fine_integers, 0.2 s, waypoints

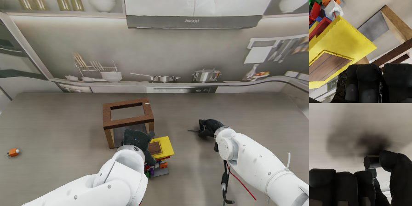R 619 -223 12, 17 62 -77, -93 37 9, 14, tips -14 -136 175, -15 -163 174, -15 -132 119, 0 -126 108, 13 -127 98. L 424 32 148, 14 -32 -94, 97 24 6, 71, tips -37 110 193, -35 199 191, -9 142 118, 2 139 106, 16 129 87. Camera 96 -6 694, 72 1 -69, 3 -100 1
61921,-22299,1154,-13982,21306,6080,1364,-1442,-13569,17535,-1519,-16308,17428,-1480,-13202,11895,-22,-12647,10752,1253,-12746,9803,42427,3164,14752,17544,22082,-2366,7119,-3710,10950,19285,-3455,19862,19103,-919,14190,11787,193,13906,10603,1619,12915,8693

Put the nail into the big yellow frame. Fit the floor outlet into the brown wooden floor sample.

61932,-22295,1156,-13977,21304,6064,368,-1444,-13567,17536,-1531,-16335,17444,-1477,-13201,11898,-23,-12647,10751,1258,-12745,9810,42355,3160,14976,17544,22082,-2366,5909,-3714,10965,19283,-3456,19863,19103,-920,14190,11786,192,13906,10602,1617,12915,8691
